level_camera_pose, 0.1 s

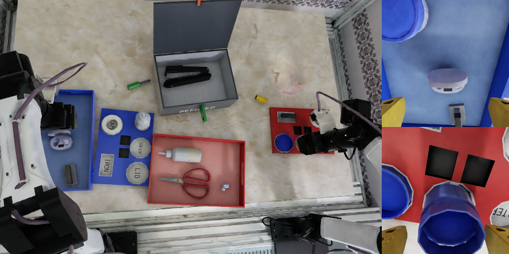R 551 799 142, -1 100 8, 97 -1 24, 68. L -223 749 164, -1 100 0, 100 1 9, 72. Camera 860, 18 96 22, 98 -19 0
R638700286499600508597499524068 L444687291499600500600501509072

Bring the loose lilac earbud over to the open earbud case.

R638694285500600508597498523068
